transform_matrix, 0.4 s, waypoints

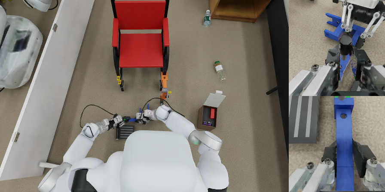R 373 107 28, -2 65 -76, 100 4 1, 22. L 364 146 114, 45 -72 -53, -86 -51 -2, 16. Camera 45 21 1440, 35 2 -94, 6 -100 0
right matrix: -0.033 0.999 -0.017 0.373 0.758 0.036 0.651 0.107 0.652 0.008 -0.759 0.028; gripper: 0.022
left matrix: 0.255 -0.857 0.447 0.364 -0.464 -0.514 -0.721 0.146 0.848 -0.023 -0.529 0.114; gripper: 0.016

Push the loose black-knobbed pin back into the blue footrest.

right matrix: -0.033 0.999 -0.017 0.373 0.756 0.037 0.653 0.107 0.653 0.009 -0.757 0.028; gripper: 0.000
left matrix: 0.259 -0.850 0.459 0.369 -0.449 -0.527 -0.722 0.150 0.855 -0.019 -0.518 0.096; gripper: 0.000
